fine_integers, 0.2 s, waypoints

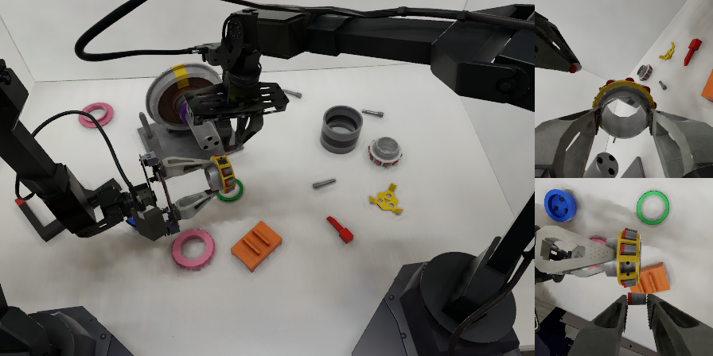R 286 -1 230, -5 20 -98, 25 -94 -21, 15. L 281 49 146, 29 -95 -9, -51 -8 -86, 50. Camera -119 -3 715, 56 -8 -83, -15 -99 -1
28606,-71,22972,-29081,-3809,346,1476,28072,4899,14608,8932,-20144,20065,4960

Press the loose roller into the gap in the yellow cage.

28609,-73,22997,-29080,-3791,331,0,27755,4054,14442,8348,-19799,20325,674
